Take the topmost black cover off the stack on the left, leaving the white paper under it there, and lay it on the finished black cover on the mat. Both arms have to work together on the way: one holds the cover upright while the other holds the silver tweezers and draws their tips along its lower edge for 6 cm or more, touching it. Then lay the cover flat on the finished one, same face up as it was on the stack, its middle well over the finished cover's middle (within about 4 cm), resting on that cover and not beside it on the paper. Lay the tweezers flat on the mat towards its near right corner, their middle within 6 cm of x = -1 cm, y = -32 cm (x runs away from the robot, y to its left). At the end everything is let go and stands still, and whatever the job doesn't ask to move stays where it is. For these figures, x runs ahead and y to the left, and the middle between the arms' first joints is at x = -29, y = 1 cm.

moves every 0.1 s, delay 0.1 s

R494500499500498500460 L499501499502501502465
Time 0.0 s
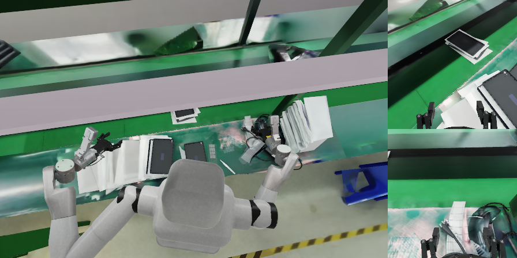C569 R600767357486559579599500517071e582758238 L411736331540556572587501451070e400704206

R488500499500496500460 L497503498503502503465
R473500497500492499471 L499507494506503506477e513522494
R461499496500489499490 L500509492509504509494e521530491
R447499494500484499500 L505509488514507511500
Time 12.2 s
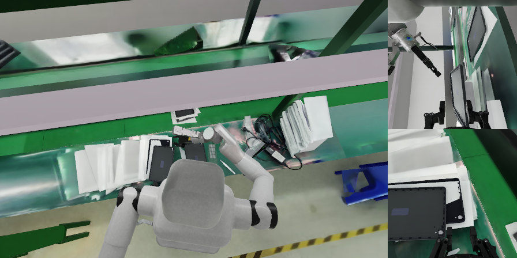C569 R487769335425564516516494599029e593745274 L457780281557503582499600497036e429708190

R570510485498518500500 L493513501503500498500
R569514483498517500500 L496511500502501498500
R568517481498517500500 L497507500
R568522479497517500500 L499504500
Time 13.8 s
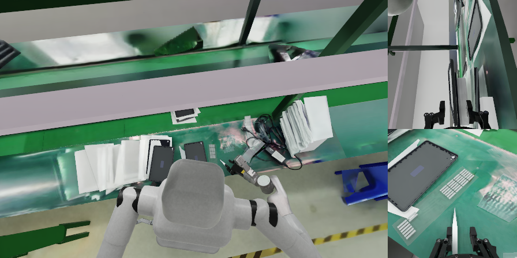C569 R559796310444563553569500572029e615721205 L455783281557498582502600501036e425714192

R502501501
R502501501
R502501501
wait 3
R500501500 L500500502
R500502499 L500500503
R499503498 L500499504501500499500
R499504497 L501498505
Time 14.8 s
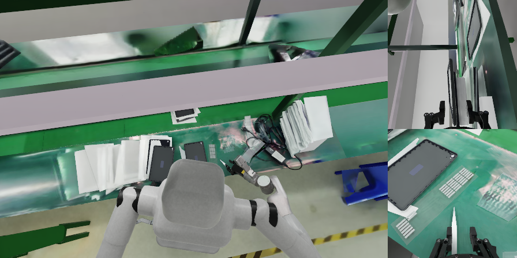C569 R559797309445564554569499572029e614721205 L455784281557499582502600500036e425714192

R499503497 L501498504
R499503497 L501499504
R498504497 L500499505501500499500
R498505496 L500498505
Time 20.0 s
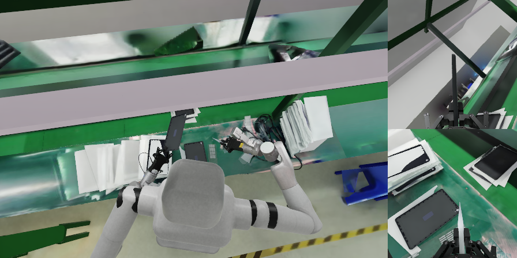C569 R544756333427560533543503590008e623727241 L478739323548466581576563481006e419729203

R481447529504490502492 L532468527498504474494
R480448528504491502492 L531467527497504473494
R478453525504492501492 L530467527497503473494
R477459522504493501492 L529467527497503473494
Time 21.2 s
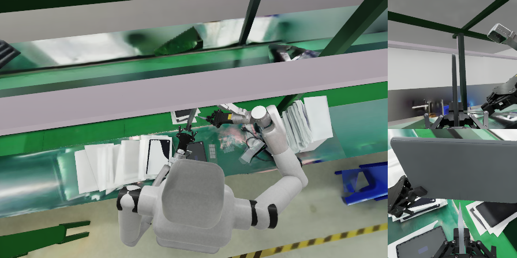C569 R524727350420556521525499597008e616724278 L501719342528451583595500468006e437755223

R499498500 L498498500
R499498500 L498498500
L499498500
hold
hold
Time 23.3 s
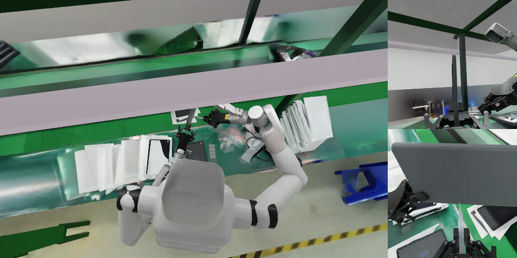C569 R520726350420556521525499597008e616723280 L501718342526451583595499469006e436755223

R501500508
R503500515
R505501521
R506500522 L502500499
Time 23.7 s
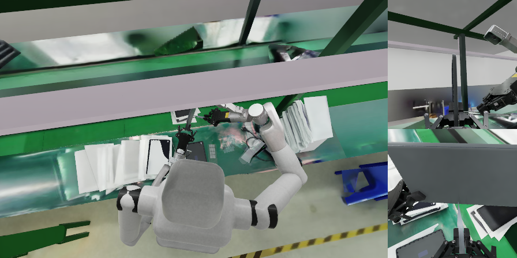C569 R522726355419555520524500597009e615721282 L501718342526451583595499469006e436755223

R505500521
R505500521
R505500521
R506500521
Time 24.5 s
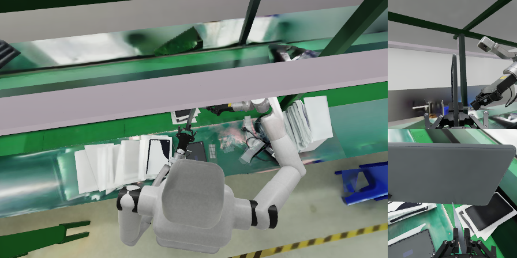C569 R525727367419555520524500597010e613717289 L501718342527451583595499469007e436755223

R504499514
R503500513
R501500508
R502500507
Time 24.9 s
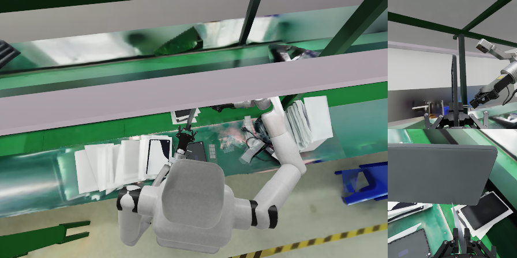C569 R527727371419555521525500597010e612714290 L501718342527451583595499469007e436755223

R502500508e502491503
R502500509e502489503
R504500509
R504500509
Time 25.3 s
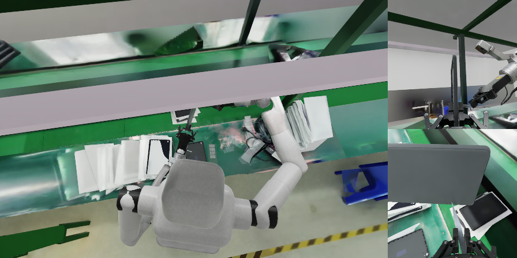C569 R527727373419555521524500597010e612712292 L501718342527451583595499469007e436755223

R502500507
R501500505
R500500503
hold
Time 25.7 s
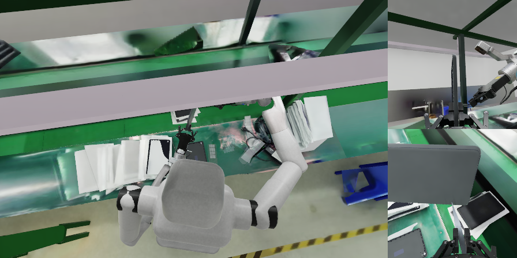C569 R528727375419555521525500597010e612712292 L501718342527451583595499469007e436755223

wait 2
R506501499
R511502497
R524511486
R533519476499501499491 Le492501505
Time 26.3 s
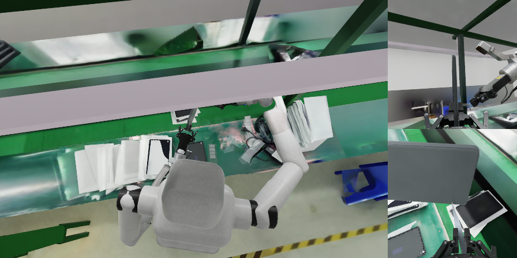C569 R532727373419555521524498597010e615712287 L501718341527451583595500468006e436755223

R540532467498503498491 Le491501506
R541539460499503498491
R542546456498503498491 L499501501501499502494
R542547454497503498491 L500503500501499504494
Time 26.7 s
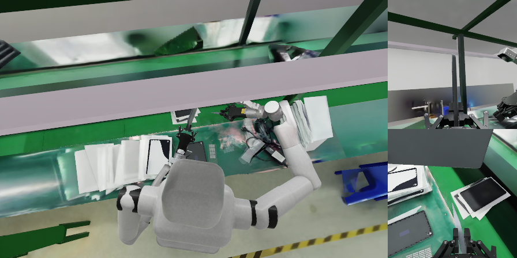C569 R546740359421556525528497596010e625713270 L501718341528451583595501469006e434755224

R542548454497503498491 L501506500501498509494
R542548454497503497491 L502509499502496513494
R542548453497503497491 L502512498502495517494
R542547452497502497491 L504516497502495521494
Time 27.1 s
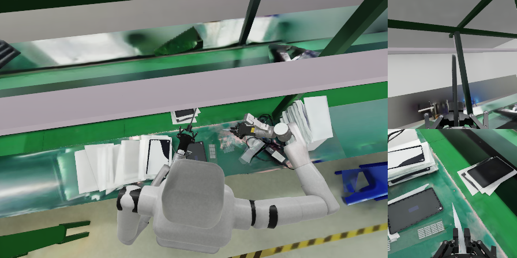C569 R561757342423558528532497595010e633706250 L503722341532454582595519473006e433755224

R542547452496502497491 L504517496503494523494
R541548451496503497491 L504517497503494523494
R541547452497503497491 L504516497503494523494
R543547451496503497491 L503516497504494523494
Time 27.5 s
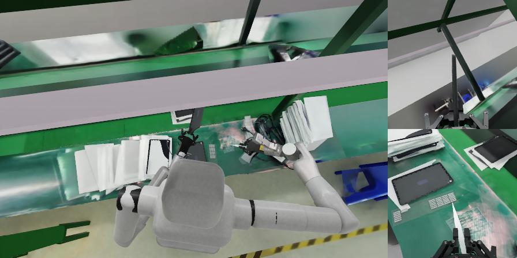C569 R576774324425559530535496594010e635694239 L505729340540461583584551483006e430753222

R537548457496503497491 L504516496504494523494
R530549462497502497491 L504516496503494523494
R517545472 L505515496503495522494
R508543480 L505514496503495522494
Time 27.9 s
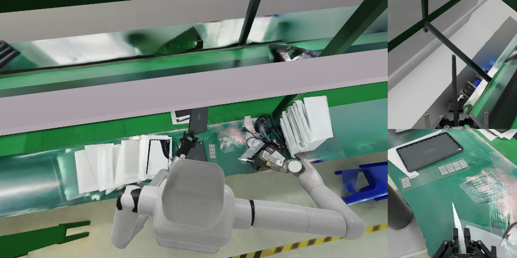C569 R587792310428563531537497593010e635692237 L507736339544471585563577494006e428751221

R501532489 L504512496503496518494
R499523493 L504509496503497514494
R499513497 L503507497502498510494
R500508497 L503504497501499506494
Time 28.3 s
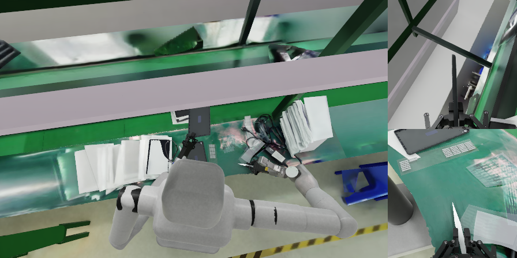C569 R588802308428563531537498593010e635698238 L509740338545477586545590500006e427751221

R500503497 L502501498501499503494
R500502497
R500502497
R500501497
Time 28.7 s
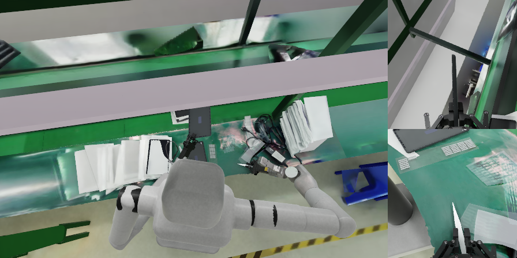C569 R588802308428562531538498593010e635699238 L509741337545478586543590501006e427751220

R500501497
R500501497
R500501497
R500501497
hold
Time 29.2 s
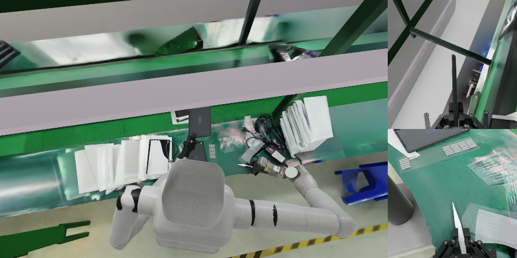C569 R588802308428563530537498593010e635699238 L509741337545477586543590501006e427751221

hold
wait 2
R500500500500500500514
R500500501500500500513
R500500501500500500511
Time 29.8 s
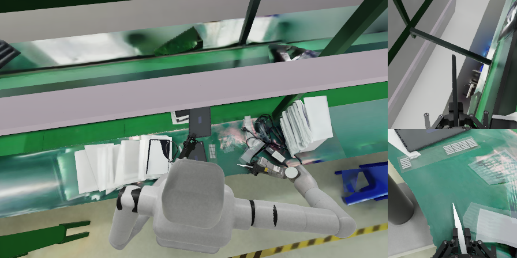C569 R588802307428563530537499593020e635699238 L509741337545477586543590501006e427751221

hold
hold
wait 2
R500495501
R500490501
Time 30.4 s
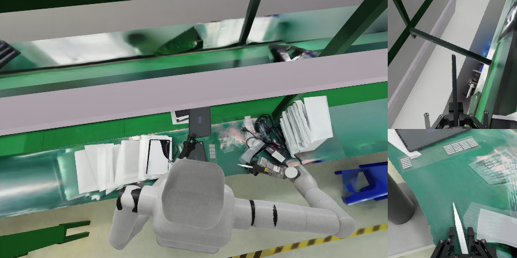C569 R588802307428563530537499593021e635698238 L509741337545477586543590501006e427751221

R496478504503499499514
R493470507506497498514
R486462512512494497510
R481458516516492495500
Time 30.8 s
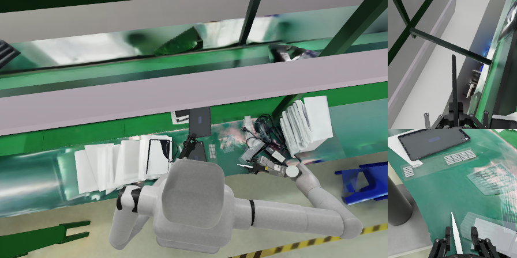C569 R585792310429562533533489594035e635691237 L509741337545477586543590501006e427751221

R474456519519489494500
R472457522522488493500
R470457523523488493500
R470457522523488493500
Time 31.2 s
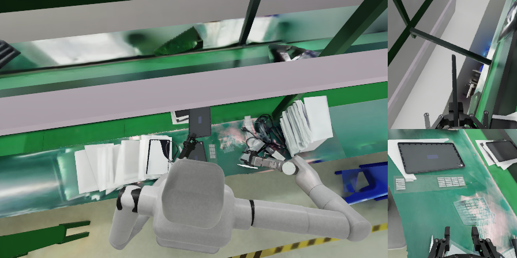C569 R573773321430559540513455588035e635684236 L509741337545477586543590501006e427751221

R470457523523488493500
R470457523523488493500
R469457523523488493500
R468456523523488494500
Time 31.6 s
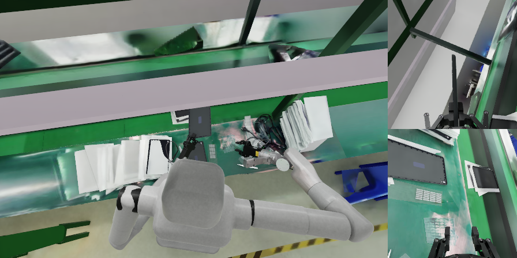C569 R562757331430554546491429570035e635684236 L509741337545477586543590501006e427751221

R467456523523488494500
R468456524524488494500
R467456524524488494500
R467457523523488494500
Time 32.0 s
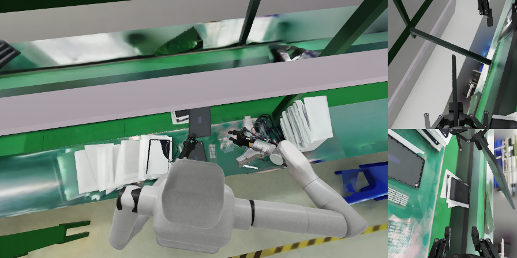C569 R552743340428548551474414544035e635692240 L509741337545477586543590501006e427751221

R464463523522488495500
R462470523522488495500e489553529
R463482523518490496500e484555531
R463493521514492498500
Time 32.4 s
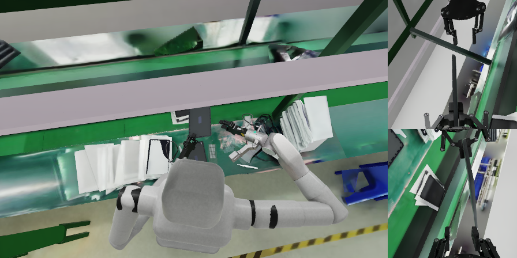C569 R539732350425541552459410512035e632707249 L509741337545477586543590501006e427751221

R467500517510494499500
R471502514506496500500
R478504510502498501500
R483504507
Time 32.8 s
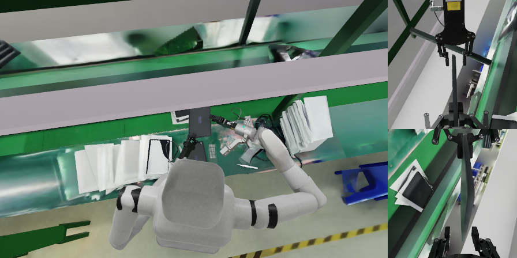C569 R528733357423538552457410501035e626720260 L509741337545477586543590501006e427751221

R490504505
R493502503
R497501502500500500465
R498501501500500500465
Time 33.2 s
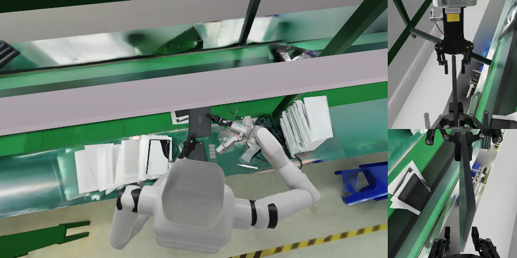C569 R526734358423537552457410501015e625722262 L509741337545477586543590501006e426751221

R500501500500500500477
R500501500500500499494
R500501500500500499494
R500501500500500500494
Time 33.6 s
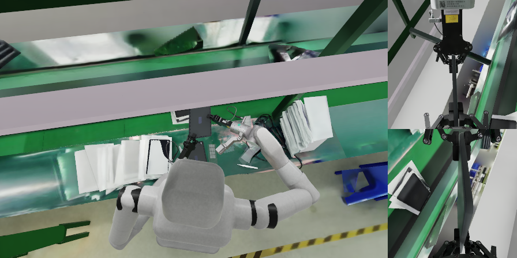C569 R525734358423537552457410501006e624722262 L509741337545478586543590501006e426751221

hold
hold
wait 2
L499500500500500500524
L499500500500500500524
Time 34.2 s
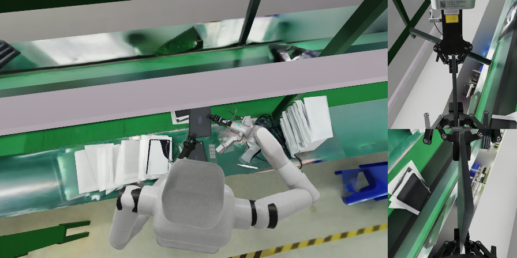C569 R526734358423537552457410501006e624723262 L509741337545477586543590501010e426751221

L500501500500501500519
L501503500499501500505
L500502500
hold
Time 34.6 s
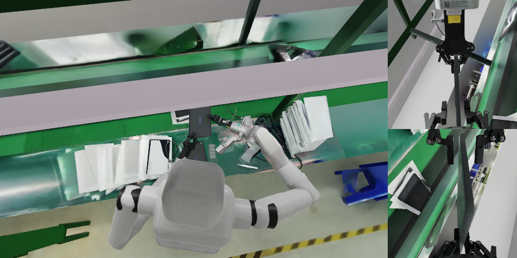C569 R526734358423537552457410501006e624723262 L509740337546477586543590501029e426750220

hold
L499502496
L498504492
R501505495 L487505488
R502510491500499500494 L477505486
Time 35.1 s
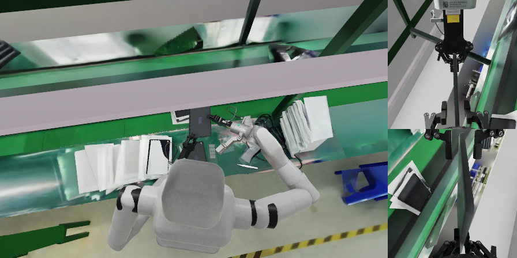C569 R526735358423537552457410500006e625722261 L507741335546477586544590501029e422747219

R505524481499497501494 L454505493
R507534473499496501494 L435503501
R512551464498495499493 L425499495
R512555457498494501494 L427499485
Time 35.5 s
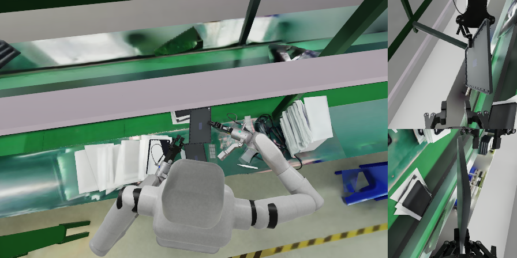C569 R527747346418534547460409495006e627720252 L479742333545476586545589501030e408733215

R511557455497494502494 L452504483
R512559456496494501494 L475505486
R508556461497495501494 L491503492
R503554466497496501494 L497502497
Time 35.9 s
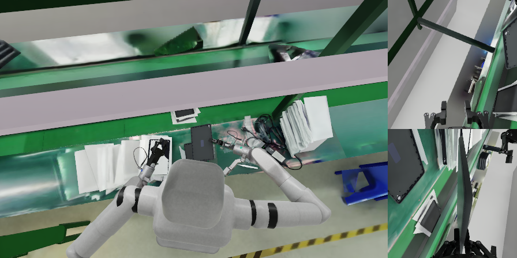C569 R530769330414532539462408492006e628721244 L469743329546478586543590501030e401722213

R495549475497498501494
R488545483
R485536490e484527497
R485530494e484526498
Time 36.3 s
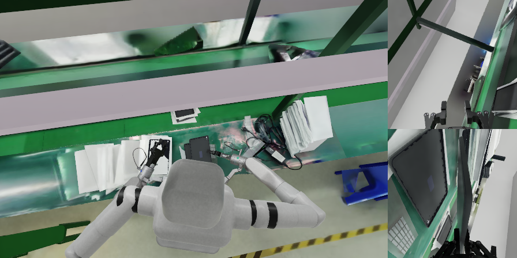C569 R526786324413533537462408493006e624727242 L469743329546478586543590501030e400721213

R488520498
R492514499
R496508499
R498505499
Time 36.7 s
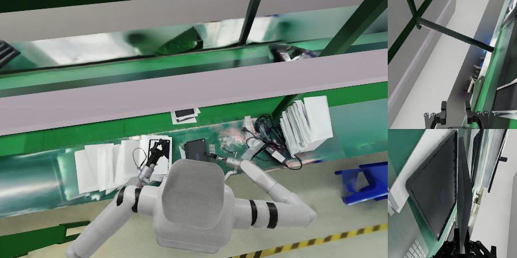C569 R523790324413532537463407494006e621731242 L469743329546478586543590501030e400721213

R499502500
hold
hold
hold
R500501500500499500540
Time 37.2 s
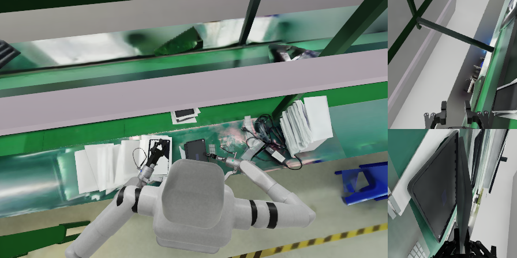C569 R523791324413532537463407494006e621732242 L469743329546478586543590501030e400721213

R500501500500499500540
R500500500500500500540
R499500500500500500527
R499500499500500500514
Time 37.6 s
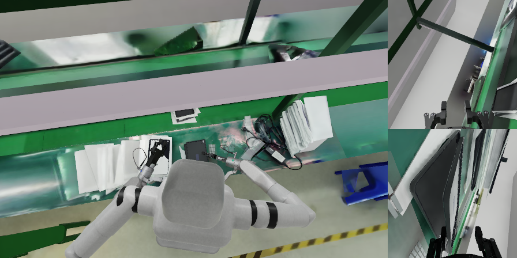C569 R523791324413532537463407494056e621732242 L469743329546478586543590501030e400721213

R500499499500500500506
hold
hold
hold
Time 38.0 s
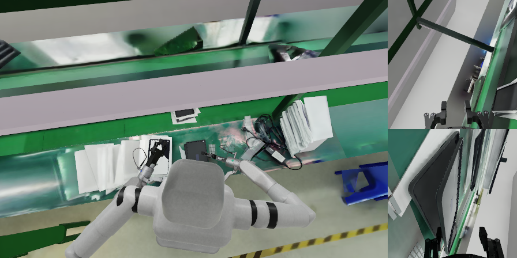C569 R523791324413533537462408494059e621732242 L469743329546478586543590501030e400721213

hold
R500500500501500497500
R499501500502500495500
R501500499503499490500
R505501498503500486500
R514493499503500488500
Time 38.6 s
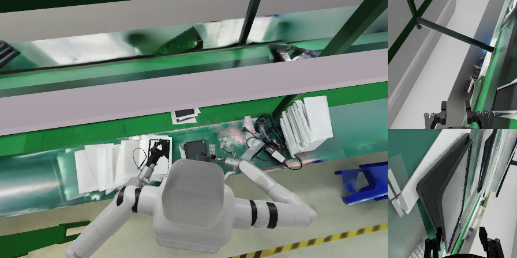C569 R525792323419545538448415492059e624728242 L469743329546478586543590501030e400721213

R521488498503499491500
R529479498502499494500
R532471497501500497500
R526475499
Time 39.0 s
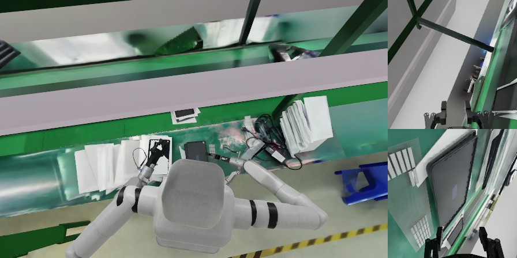C569 R534784322422549539443418490059e628719240 L469743329546478586543590501030e400721213

R519483499
R509492499
R504498499
hold
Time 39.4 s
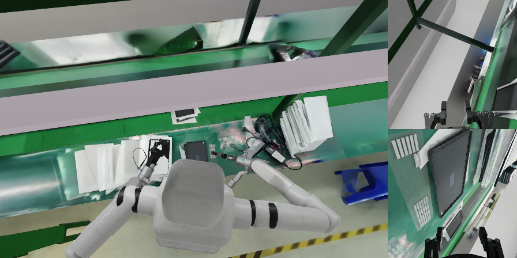C569 R538779322423550539442419490059e632711239 L469743329546478586543590501030e400721213

hold
hold
hold
hold
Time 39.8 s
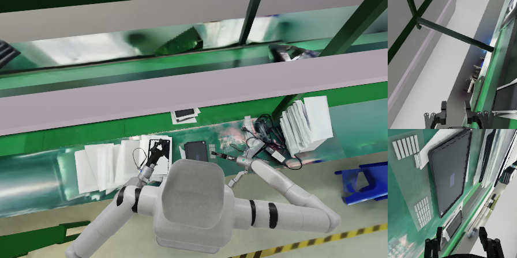C569 R538779322423550539442419490059e632711239 L469743329546478586543590501030e400721213

hold
hold
hold
hold
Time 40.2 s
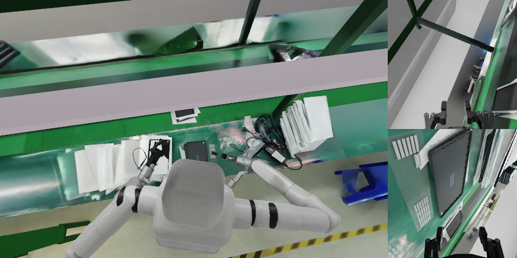C569 R538779322423550539442419490059e632711239 L469743329546478586543590501030e400721213

hold
hold
hold
hold
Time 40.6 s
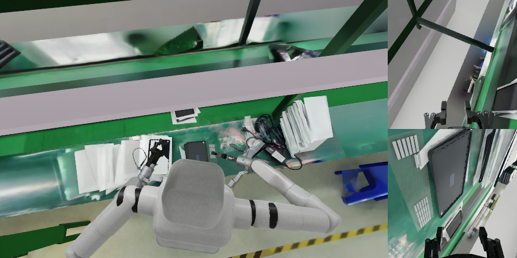C569 R538779322423550539442419490059e632711239 L469743329546478586543590501030e400721213

done
